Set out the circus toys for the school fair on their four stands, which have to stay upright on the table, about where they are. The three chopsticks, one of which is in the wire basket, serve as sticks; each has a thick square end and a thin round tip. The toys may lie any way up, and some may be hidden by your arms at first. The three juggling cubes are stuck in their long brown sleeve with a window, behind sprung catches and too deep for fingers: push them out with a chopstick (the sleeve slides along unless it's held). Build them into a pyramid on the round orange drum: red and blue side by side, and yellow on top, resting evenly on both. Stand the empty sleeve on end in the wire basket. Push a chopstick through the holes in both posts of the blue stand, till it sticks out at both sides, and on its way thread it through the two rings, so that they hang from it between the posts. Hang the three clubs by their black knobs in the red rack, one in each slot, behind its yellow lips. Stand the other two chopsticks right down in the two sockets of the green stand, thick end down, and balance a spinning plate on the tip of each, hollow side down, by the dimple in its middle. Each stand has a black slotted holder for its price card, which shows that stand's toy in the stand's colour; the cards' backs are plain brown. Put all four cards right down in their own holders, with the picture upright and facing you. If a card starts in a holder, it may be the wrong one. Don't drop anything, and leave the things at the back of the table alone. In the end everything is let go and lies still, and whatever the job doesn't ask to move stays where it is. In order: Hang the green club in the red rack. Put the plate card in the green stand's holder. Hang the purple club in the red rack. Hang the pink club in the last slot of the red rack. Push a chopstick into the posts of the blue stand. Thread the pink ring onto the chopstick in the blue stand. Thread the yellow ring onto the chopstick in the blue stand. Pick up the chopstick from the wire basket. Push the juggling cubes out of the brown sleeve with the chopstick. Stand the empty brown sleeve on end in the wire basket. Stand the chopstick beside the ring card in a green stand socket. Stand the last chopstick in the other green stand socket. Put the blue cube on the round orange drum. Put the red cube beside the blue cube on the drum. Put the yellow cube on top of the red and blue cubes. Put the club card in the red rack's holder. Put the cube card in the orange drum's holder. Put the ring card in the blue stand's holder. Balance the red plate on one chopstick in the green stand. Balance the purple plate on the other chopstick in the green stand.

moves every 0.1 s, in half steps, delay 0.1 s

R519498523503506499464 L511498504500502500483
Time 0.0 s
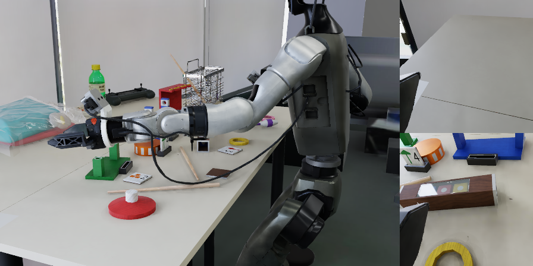C517 R520584583405530492499522598084e607571574 L425572476401515507507505600084e516563483

R538496545506512497464 L523496509501504498483
R551492564508514498479 L533490515501504498491
R550486566506510501500 L538484518505504499500
R549488568505510503500 L540482519
R550492569504510500500 L550480522504502500500
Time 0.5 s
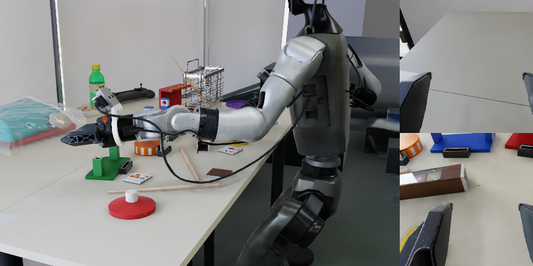C517 R529584593405532501507517598049e613566573 L431572479402517509510506599067e522568481

R552492570506510501500e526466506 L561482526503504499500
R554494571504510500500e523468509 L569480529
R553496572506510501500 L571478532504504500500
R552498574506512501500 L573478533
R553502575507512500500 L574480532503502499500
